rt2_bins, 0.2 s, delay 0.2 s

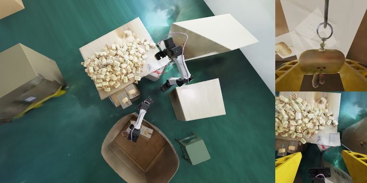R 279 -221 444, 47 1 -88, -1 -100 -2, 94. L -160 477 -176, 2 -3 -100, 98 21 1, 67. Camera 56 230 1439, 8 -7 -99, -64 -77 0

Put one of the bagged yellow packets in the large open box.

0 128 128 128 128 128 128 0 129 128 113 128 128 128 101
